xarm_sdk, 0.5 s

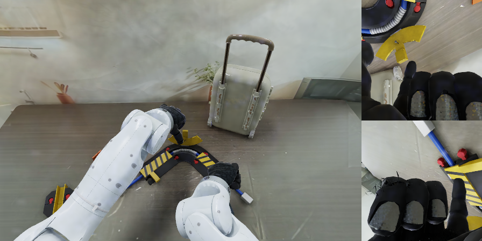R 367 -115 67, 9 14 -99, -82 57 1, 54, tips -11 -127 204, -6 -191 198, 3 -134 103, 12 -132 88, 23 -131 82. L 534 21 125, -13 -17 -98, 99 3 -14, 54, tips -49 128 191, -42 191 187, -32 128 99, -19 132 92, -5 139 85. Camera 79 -11 700, 67 2 -74, 0 -100 -2
right.set_servo_cartesian([366.9, -115.4, 67.3, 179.7, 9.5, -124.5])
right.set_gripper_position(520)
right.move_thumb(-11.4, -126.7, 204.3)
right.move_index(-6.1, -190.8, 198.0)
right.move_middle(2.6, -133.7, 102.7)
right.move_ring(11.6, -132.5, 88.3)
right.move_little(22.6, -130.6, 82.3)
left.set_servo_cartesian([534.1, 20.8, 124.9, -171.9, 9.6, 93.4])
left.set_gripper_position(503)
left.move_thumb(-49.4, 127.9, 190.6)
left.move_index(-42.4, 190.6, 186.5)
left.move_middle(-32.0, 128.3, 98.9)
left.move_ring(-19.4, 132.3, 91.8)
left.move_little(-4.9, 138.7, 85.3)

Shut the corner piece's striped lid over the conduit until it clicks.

right.set_servo_cartesian([366.9, -115.3, 67.5, 179.6, 9.5, -124.6])
right.set_gripper_position(543)
right.move_thumb(-10.5, -127.4, 204.2)
left.set_servo_cartesian([553.4, 5.9, 88.0, -172.0, 9.5, 88.2])
left.set_gripper_position(520)
left.move_thumb(-49.3, 128.0, 190.6)
